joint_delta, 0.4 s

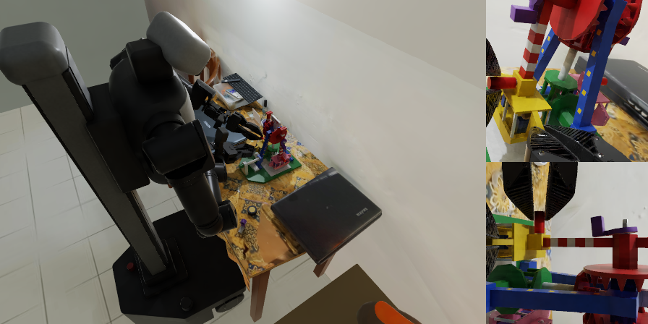R joints -13 -16 77 -100 -28 1 -71, 381 64 64, 95 5 -30, 6 -100 0, 6. L joints -27 67 -69 -115 -14 5 7, 434 104 86, 63 -67 -38, -54 -3 -84, 11. Camera -62 -707 959, 30 60 -74, 89 -45 0

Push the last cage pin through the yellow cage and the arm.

R500502500501500500501518 L500498499499498502500518
